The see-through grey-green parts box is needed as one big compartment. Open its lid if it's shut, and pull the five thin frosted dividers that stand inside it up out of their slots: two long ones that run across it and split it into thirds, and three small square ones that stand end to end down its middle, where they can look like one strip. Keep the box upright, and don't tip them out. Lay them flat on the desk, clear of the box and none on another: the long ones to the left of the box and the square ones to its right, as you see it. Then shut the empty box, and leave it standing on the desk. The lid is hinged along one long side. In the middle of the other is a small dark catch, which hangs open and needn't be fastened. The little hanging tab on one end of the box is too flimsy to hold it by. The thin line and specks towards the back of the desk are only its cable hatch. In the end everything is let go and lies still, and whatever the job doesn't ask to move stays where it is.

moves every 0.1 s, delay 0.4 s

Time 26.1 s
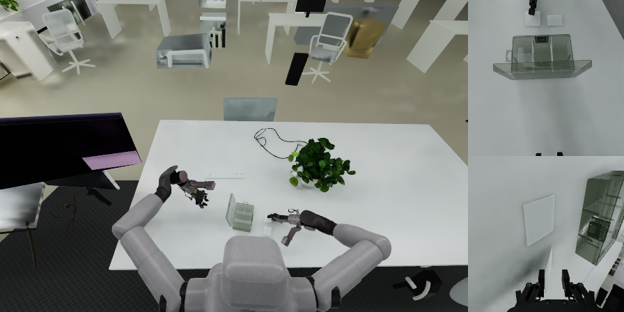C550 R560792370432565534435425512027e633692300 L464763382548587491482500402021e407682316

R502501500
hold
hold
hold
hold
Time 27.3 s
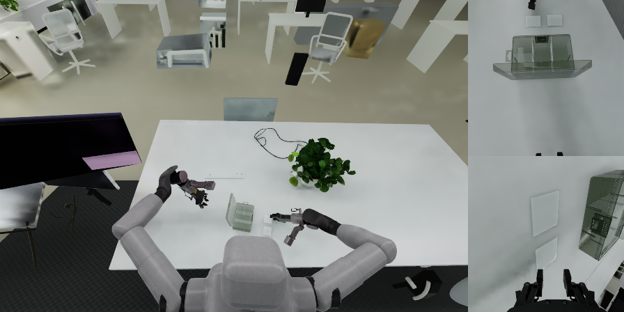C550 R565789369441574532427434516028e633688299 L464763382548587491482500402021e407682316

R460488512498498485500
R471493507499498491500e478500526
R473496509499498491500e475502525
R471502510498500487500
R468500508499498490500
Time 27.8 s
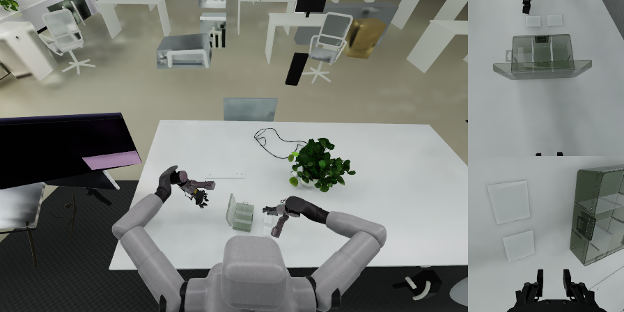C550 R549781375465590528411459519025e625683310 L464763382548587491482500402021e407682316

R471500507499499490500
R473501509498500489500
R469500508498499490500
R482500506499499494500
R485500503500499496500
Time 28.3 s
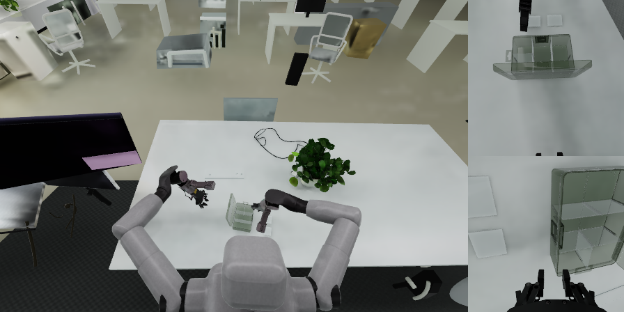C550 R538781379483595525404478520025e610682325 L464763382548587491482500402021e407682316

R488501504499500495500
R484501503499500495500
R487500503499500496500
R489500501499499497500
R491500502500500497500
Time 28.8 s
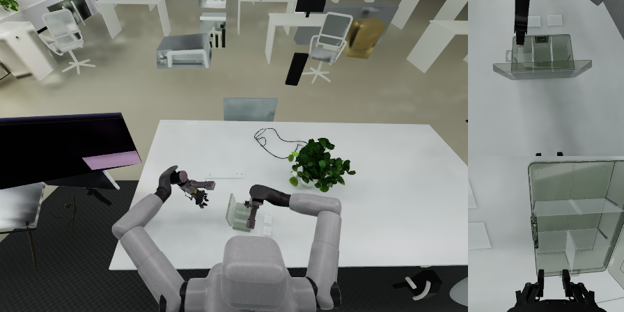C550 R529781382495597522402491519025e595682332 L464763382548587491482500402021e407682316

R491501501500500497500
R490501501499500497500
R491500501
R493500500
R497500499e495496501
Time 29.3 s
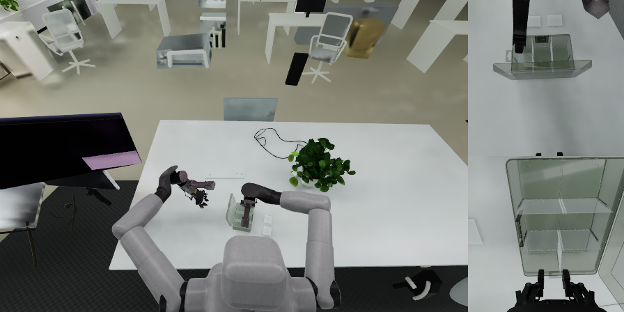C550 R524781384502598522402498519025e587683335 L464763382548587491482500402021e407682316

R498500499e496496501
hold
hold
hold
hold
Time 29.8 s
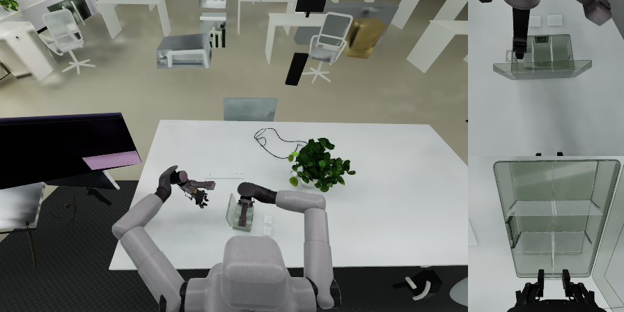C550 R522782384503598520402500519025e583683336 L464763382548587491482500402021e407682316

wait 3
R500509500500500499500
R500517500
R500522498
R500523498
R500514499500499500476
R501506499500499500476
R501501500500500500487
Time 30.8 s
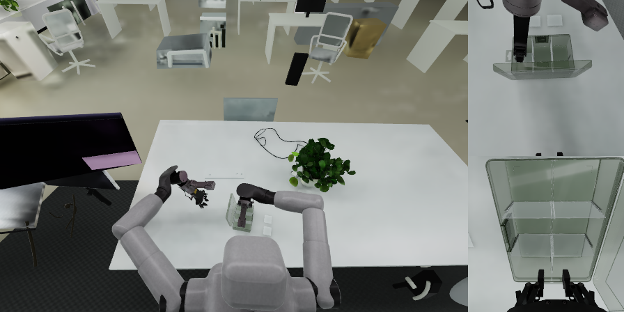C550 R522786384504598521402500519025e581684336 L464763382548587491482500402021e407682316

hold
hold
hold
R501494499
R501487499
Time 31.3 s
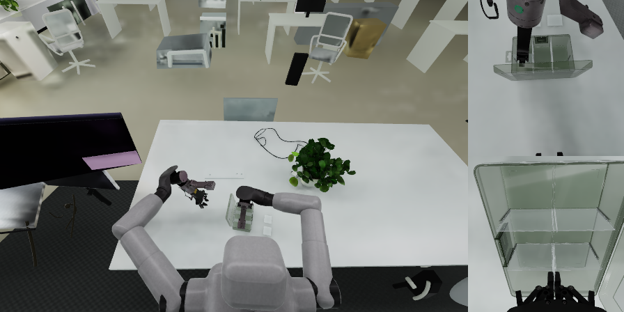C550 R522790384504598521402500519001e580686336 L464763382548587491482500402021e407682316

R499477500
R498472501
R498467502
R498464501
R499476501
R499491501e498490499
Re497494500
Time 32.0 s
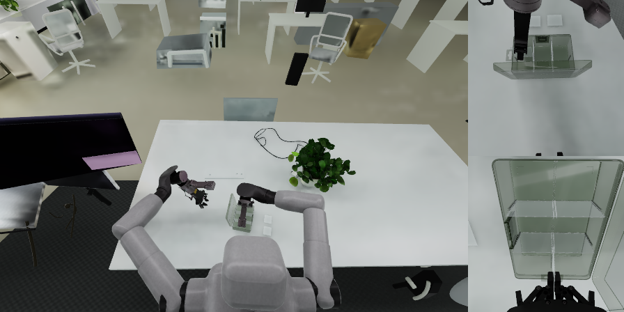C550 R522780384505598520402501519001e582682336 L464763382548587491482500402021e407682316

hold
R498499499
R498499499
hold
hold
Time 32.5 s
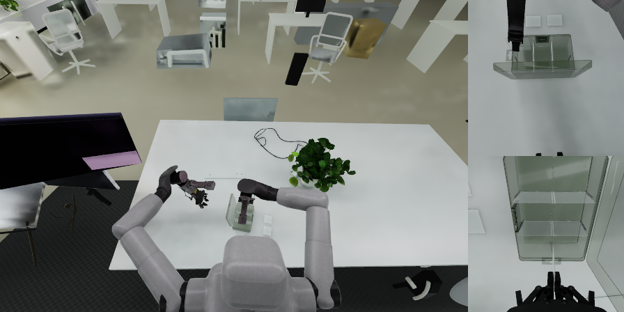C550 R522774384504598521402500519001e585677335 L464763382548587491482500402021e407682316

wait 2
R511500501500500505500 L513493500501500502500
R522501502501500509500 L527487499501500504500
R532500505502501511500 L535482498501502504500
R531501503502500511500 L535483498501502504500
R532501503502501511500 L535483499502501504500
R531501502502501511500 L536484498502501503500
R530502502502501512500 L537487498501501503500
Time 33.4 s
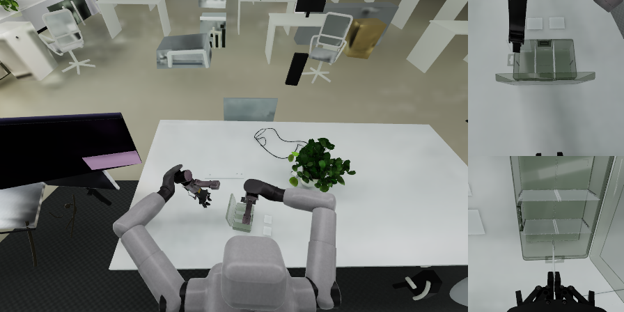C550 R528774385493597523402488518001e594677332 L472760381544590491482499402021e409680318

R531503502501501512500 L537490498501501504500e523485514
R531504501501501511500 L537491498501502504500e525485514
R529507502501501511500 L535495498501502505500
R527510501501501511500 L536498499501501504500
R528511502501501511500 L537498499501501504500
